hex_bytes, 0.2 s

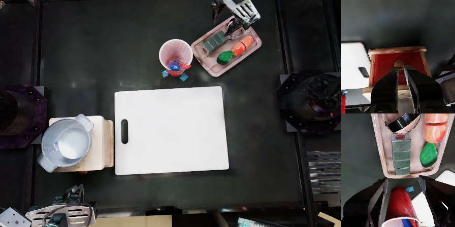R 147 604 365, -12 99 -12, 59 -3 -81, 46. L -254 613 -104, -5 93 36, -100 -2 -8, 4. Camera 712, -1 99 17, 100 1 0

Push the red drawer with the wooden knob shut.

8008008008008008003F07FD7FD807800800800F09
